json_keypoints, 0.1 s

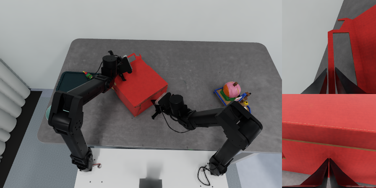R 317 -11 67, 59 67 -44, 75 -67 -1, 0. L 508 158 180, 90 -24 -37, -44 -36 -83, 9. Camera -137 34 872, 53 2 -85, 3 -100 -1
{"right": {"points": [246.0, -91.1, 120.4, 309.9, -3.9, 67.3, 324.8, -17.2, 67.2]}, "left": {"points": [400.6, 187.0, 224.0, 501.9, 152.6, 167.8, 514.5, 162.8, 191.6]}}

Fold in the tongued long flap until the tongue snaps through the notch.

{"right": {"points": [261.7, -86.0, 131.9, 331.5, -0.4, 83.9, 345.8, -14.3, 84.0]}, "left": {"points": [398.3, 183.2, 220.1, 498.9, 146.7, 164.9, 508.3, 153.5, 181.2]}}
